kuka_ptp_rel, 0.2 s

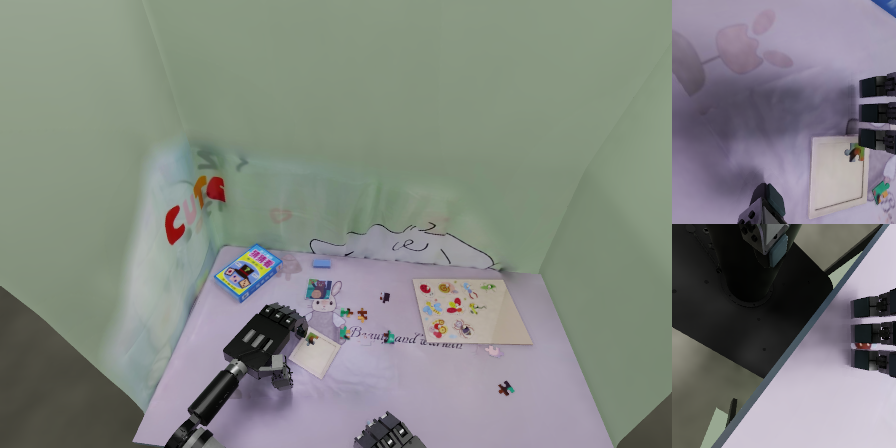R joints 56 -93 -90 -65 -21 -45 1, 110 -104 21, -18 1 -98, -98 6 18, 102, tips -112 -45 143, -150 -160 130, -124 -179 126, -99 -200 123. L joints -61 -98 -95 83 -146 -25 -16, 372 125 35, -19 -3 -98, 96 19 -19, 114, tips -109 42 144, -160 173 128, -134 194 125, -108 213 119. Torso joints 100. Base. Camera 44 0 885, 71 0 -71, 0 -100 1

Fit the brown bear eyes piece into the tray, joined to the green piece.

R: PTP_REL {A1 0.23, A2 -0.03, A3 -0.02, A4 0.01, A5 -0.01, A6 0.27, A7 -0.04}
R: GRIP(101.8)
R: SET_index({index_x -1.0, index_y -1.1, index_z -0.2})
R: SET_middle({middle_x -1.0, middle_y -1.1, middle_z -0.7})
R: SET_ring({ring_x -1.3, ring_y -1.6, ring_z -0.8})
